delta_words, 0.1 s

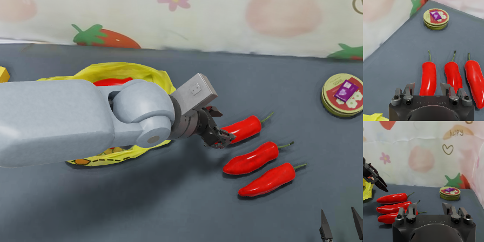R 283 805 167, -8 26 96, 100 -1 9, 54. L 94 853 359, 51 81 27, 46 0 -89, 55. Camera 934, 0 92 40, 100 0 0

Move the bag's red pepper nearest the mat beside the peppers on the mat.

R right 0 tipaway 0 open 1 L left 7 up 28 near 9 tipaway 0 open 1
